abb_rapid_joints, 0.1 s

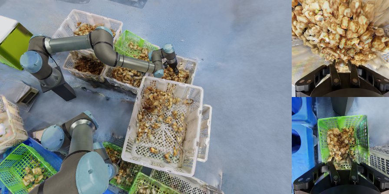R joints 5 -50 156 -197 -90 -27, 154 -502 158, 0 0 -100, 84 54 0, 55. L joints 67 -5 32 -138 -96 -18, 915 -27 109, 26 -23 -94, 11 97 -20, 45. Camera 348 -548 1290, 18 34 -92, 89 -46 0
T_ROB_R: MoveAbsJ [4.9,-49.7,155.9,-197.0,-90.4,-27.5], vmax, fine, tool0;
T_ROB_R: g_MoveTo 54.6;
T_ROB_L: MoveAbsJ [66.9,-4.5,32.3,-137.6,-96.4,-18.4], vmax, fine, tool0;
T_ROB_L: g_MoveTo 45.5;

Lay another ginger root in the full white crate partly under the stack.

T_ROB_R: g_MoveTo 54.3;
T_ROB_L: MoveAbsJ [67.0,-4.4,32.7,-138.0,-96.5,-18.4], vmax, fine, tool0;
T_ROB_L: g_MoveTo 5.2;
